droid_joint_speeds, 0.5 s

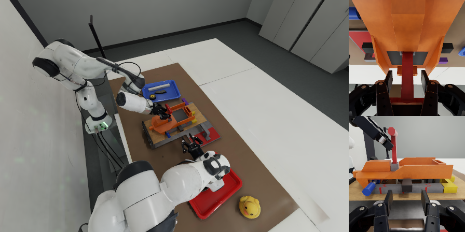R joints -18 22 18 -126 85 97 -148, 512 -145 135, -2 100 -3, 100 2 0, 51. L joints -4 -14 -46 -134 48 148 94, 458 29 211, 71 1 -71, -2 100 -1, 52. Camera 245 -528 951, 26 55 -79, 90 -43 0

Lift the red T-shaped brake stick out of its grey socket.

[0.01, 0.00, -0.01, 0.01, -0.01, 0.00, 0.02, 0.43, 0.00, 0.00, 0.00, 0.00, 0.00, 0.00, 0.00, 0.41]
